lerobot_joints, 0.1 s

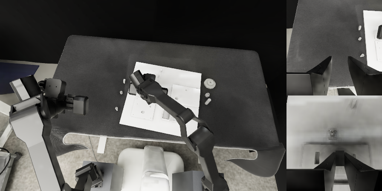R joints 41 131 104 -41 23 43, 439 46 36, 52 -7 -85, -12 -99 1, 10. L joints 31 67 78 -67 21 27, 266 337 262, 63 -4 -77, -5 -100 1, 25. Camera 19 55 854, 43 2 -90, 8 -100 2
{"right_j1.pos": 41.4, "right_j2.pos": 130.8, "right_j3.pos": 104.4, "right_j4.pos": -41.2, "right_j5.pos": 23.3, "right_j6.pos": 43.2, "right_grip.pos": 11, "left_j1.pos": 30.8, "left_j2.pos": 66.9, "left_j3.pos": 77.9, "left_j4.pos": -66.9, "left_j5.pos": 21.2, "left_j6.pos": 27.2, "left_grip.pos": 29}

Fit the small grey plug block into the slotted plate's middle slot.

{"right_j1.pos": 41.3, "right_j2.pos": 130.7, "right_j3.pos": 103.8, "right_j4.pos": -40.8, "right_j5.pos": 23.1, "right_j6.pos": 43.2, "right_grip.pos": 4, "left_j1.pos": 30.8, "left_j2.pos": 66.9, "left_j3.pos": 78.0, "left_j4.pos": -66.9, "left_j5.pos": 21.2, "left_j6.pos": 27.2, "left_grip.pos": 29}
